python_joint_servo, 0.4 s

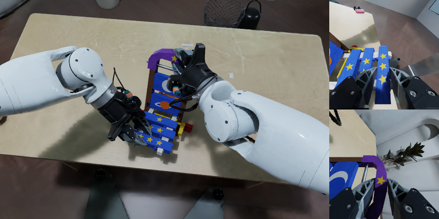R joints 0 -42 -23 -104 22 16 -11, 564 -31 234, 75 57 -33, 46 -8 89, 23. L joints 11 -51 14 -79 -55 14 -64, 367 21 109, -35 -66 -66, -93 18 31, 27. Camera 181 -62 745, 41 7 -91, 17 -99 0
right.servo_j([-0.008, -0.727, -0.394, -1.815, 0.381, 0.274, -0.192])
right.gripper.move(0.023)
left.servo_j([0.194, -0.894, 0.240, -1.370, -0.955, 0.246, -1.123])
left.gripper.move(0.027)

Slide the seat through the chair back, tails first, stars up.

right.servo_j([-0.008, -0.753, -0.380, -1.746, 0.426, 0.236, -0.145])
right.gripper.move(0.000)
left.servo_j([0.190, -0.931, 0.240, -1.312, -0.957, 0.253, -1.157])
left.gripper.move(0.000)
